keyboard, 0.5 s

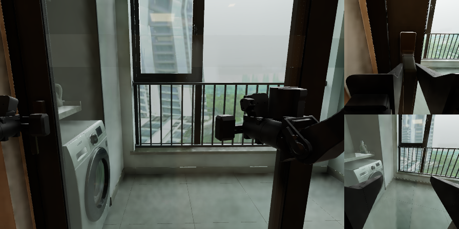R 180 134 565, -28 3 96, 96 0 28, 86. L -446 146 612, -2 5 100, 100 -1 2, 17. Camera 365, 0 20 98, 100 0 0

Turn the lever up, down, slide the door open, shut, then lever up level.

L> a9 x15
